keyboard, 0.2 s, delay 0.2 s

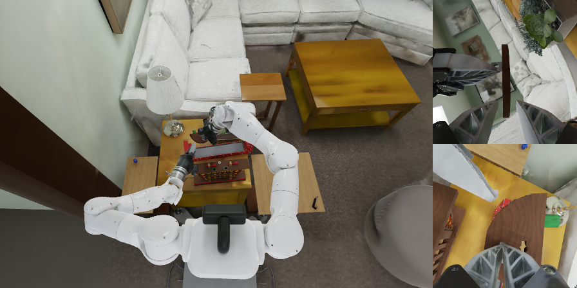R -77 1070 649, -43 90 10, -35 -26 90, 4. L -140 1072 604, 33 7 94, -45 89 9, 21. Camera 1389, -1 87 50, 100 1 0

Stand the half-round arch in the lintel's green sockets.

R> a2 s1 x4 L> d3 f1 w7 x1
